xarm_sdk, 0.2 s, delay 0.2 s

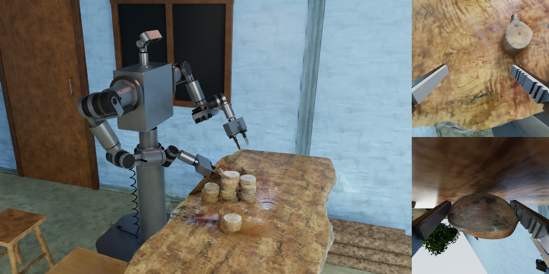R 421 2 29, 77 39 -50, -45 89 0, 71. L 475 237 117, 48 -16 -86, -31 -95 0, 78. Camera 946 -1678 880, -32 88 -34, 94 34 0
right.set_servo_cartesian([420.8, 1.6, 29.3, 179.7, 60.0, -153.7])
right.set_gripper_position(779)
left.set_servo_cartesian([475.2, 237.1, 117.2, -179.9, -30.6, -18.2])
left.set_gripper_position(850)

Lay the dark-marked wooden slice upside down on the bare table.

right.set_servo_cartesian([416.0, 1.0, 24.7, 179.7, 59.7, -153.9])
right.set_gripper_position(736)
left.set_servo_cartesian([475.2, 236.9, 117.2, -179.9, -30.6, -18.2])
